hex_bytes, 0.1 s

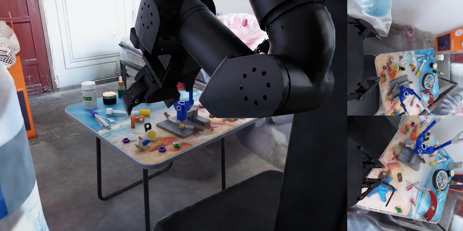R 220 389 999, -46 88 16, 34 0 94, 29. L -71 310 734, -29 84 46, 85 1 53, 105. Camera 461, 0 40 92, 100 0 0

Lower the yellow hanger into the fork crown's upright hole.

8008008007FF8027F2BC7800800800800800800000
